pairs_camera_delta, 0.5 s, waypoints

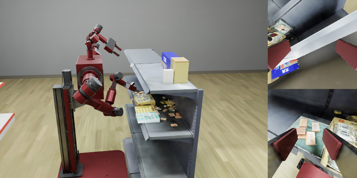R 19 13 2134, 68 37 64, 57 28 -77, 49. L -143 -357 2282, 76 56 33, 17 -66 73, 92. Camera 818, 0 -94 -34

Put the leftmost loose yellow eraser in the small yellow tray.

R: position x=+192 y=+15 z=-17 rotation rx=+3.3 ry=+13.3 rz=-1.0 grip=+2 | L: position x=+1 y=-2 z=+1 rotation rx=+0.0 ry=+0.0 rz=-0.1
